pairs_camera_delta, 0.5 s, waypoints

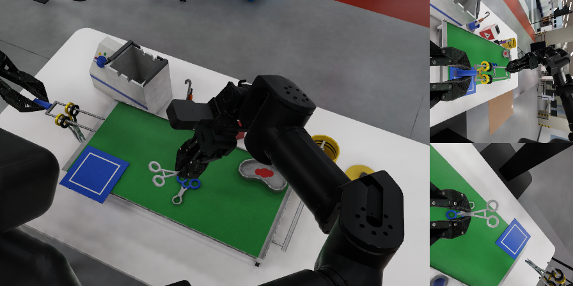R -73 60 971, -52 55 65, -30 -83 47, 9. L -377 -85 982, 82 56 14, -43 76 -49, 14. Camera 1007, 0 -55 -83

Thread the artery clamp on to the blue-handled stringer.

R: position x=-71 y=-33 z=-2 rotation rx=-3.5 ry=-10.7 rz=+32.2 grip=-9 | L: rotation rx=-0.1 ry=+0.0 rz=+0.0 grip=-14
